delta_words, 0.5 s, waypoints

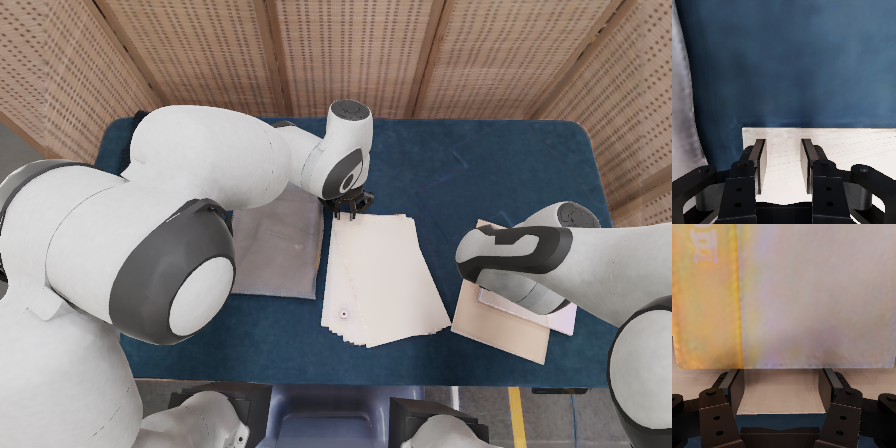R 345 837 208, -6 100 2, -36 0 -93, 52. L 17 834 349, -2 98 -19, 100 0 -8, 25. Camera 858, -1 93 36, 100 1 0

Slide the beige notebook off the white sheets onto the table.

R right 6 down 4 tipaway 0 open 1 L down 9 near 1 tipaway 0 open 1
